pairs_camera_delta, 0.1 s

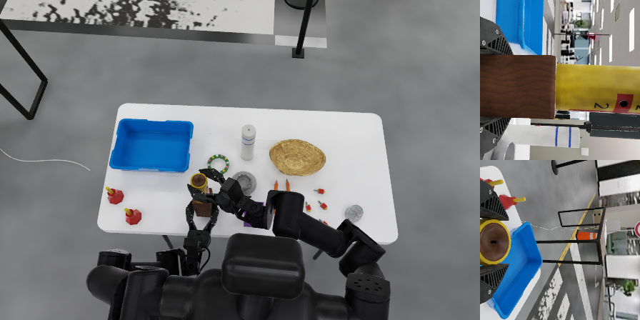R -143 65 1082, -78 -33 53, 57 -74 37, 57. L -138 156 1264, 7 -90 43, 100 6 -3, 65. Camera 1298, 1 -44 -90

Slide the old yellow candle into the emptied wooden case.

R: position x=-1 y=+3 z=+4 rotation rx=-0.2 ry=+0.0 rz=-0.2 grip=-14 | L: grip=-14
